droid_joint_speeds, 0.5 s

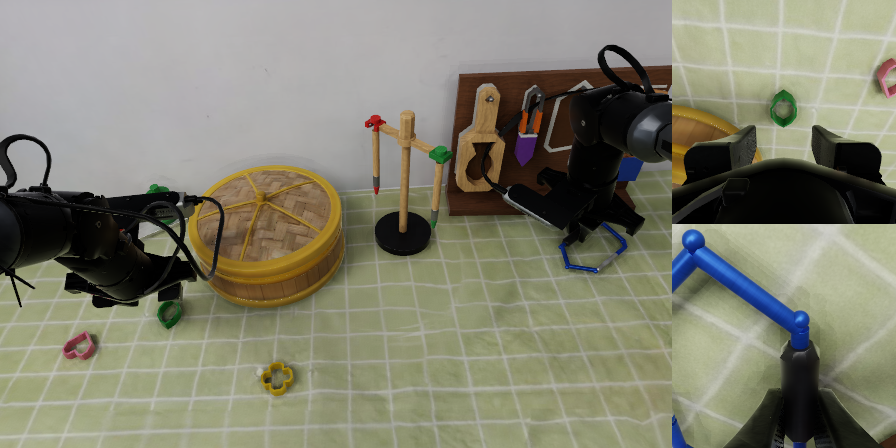R joints 4 139 -116 -10 64 -115, 511 -307 18, 12 -19 -97, 81 59 -1, 13. L joints -1 104 -61 2 30 -9, 399 283 59, 36 2 -93, -7 100 0, 50. Camera 18 20 539, 71 4 -70, -1 -100 -7

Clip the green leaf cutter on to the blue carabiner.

[-0.07, -0.31, 0.22, 0.50, 0.00, 0.07, 1.00, 0.00, 0.18, 0.03, 0.02, -0.21, -0.03, 0.50]
